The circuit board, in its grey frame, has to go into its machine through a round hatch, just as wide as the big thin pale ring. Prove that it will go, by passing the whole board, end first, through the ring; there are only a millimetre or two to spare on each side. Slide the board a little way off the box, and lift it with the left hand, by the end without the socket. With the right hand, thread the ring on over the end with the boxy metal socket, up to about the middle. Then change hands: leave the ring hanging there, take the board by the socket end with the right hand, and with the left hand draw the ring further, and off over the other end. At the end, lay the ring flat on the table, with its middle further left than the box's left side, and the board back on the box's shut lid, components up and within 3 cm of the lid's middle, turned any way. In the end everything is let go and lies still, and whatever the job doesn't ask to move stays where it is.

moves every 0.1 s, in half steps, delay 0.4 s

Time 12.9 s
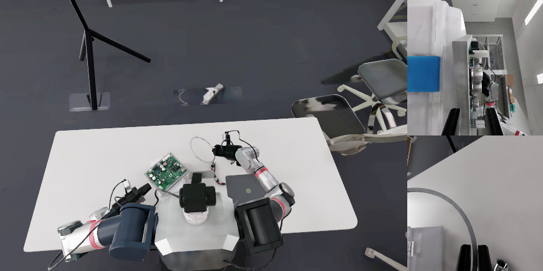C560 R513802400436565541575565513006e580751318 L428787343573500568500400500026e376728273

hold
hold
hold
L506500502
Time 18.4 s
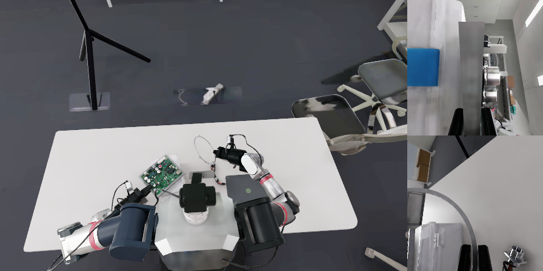C560 R514793393426550545559580509006e585753306 L431785341573501569500400501016e376727271

R527432415497522544496 L555438521502532500490
R516446431500518534496 L557436519504532500490
R505458446501514524496 L557436519504532498490
R496474468499506514496 L557436519502532498490
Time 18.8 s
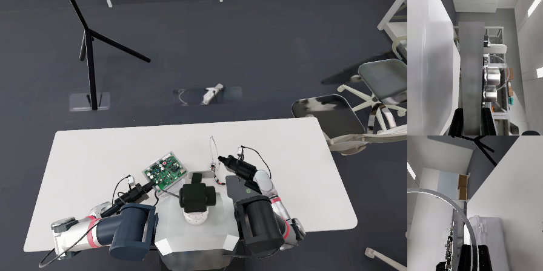C560 R519777376419518556524597502006e585756280 L437775344580501560500400501016e372720275

R489490483500502506496 L557436519504532498490
R490496493 L557436519504532498490
R494498498 L557438519504532500490
L555442519504530500490
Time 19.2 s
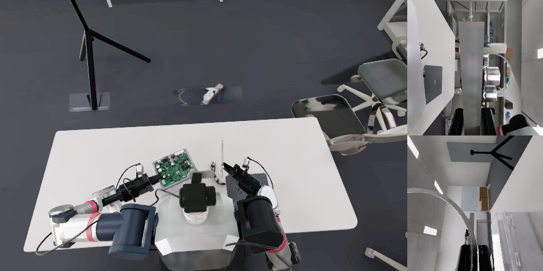C560 R521767363424501565502600501006e577755260 L448763348591501540500400502016e371714285

L553446517502526498490
L543462511502518498490
L536474506504512498490
L524488503502506498490
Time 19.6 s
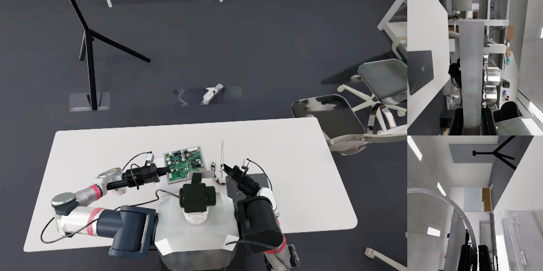C560 R520766362425499566499600501006e575755258 L459752352598500519500400501016e372712296

L516494501
L508498498
L504496498
L504496498
